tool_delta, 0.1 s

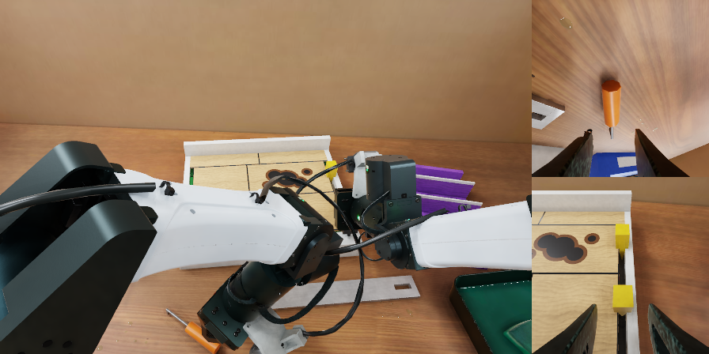R 173 498 465, -9 56 82, 99 0 11, 45. L -58 526 228, -45 89 0, -49 -25 -84, 33. Camera 590, 2 69 72, 100 -3 0

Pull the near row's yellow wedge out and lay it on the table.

R497501515500500500499 L502501525501488508499
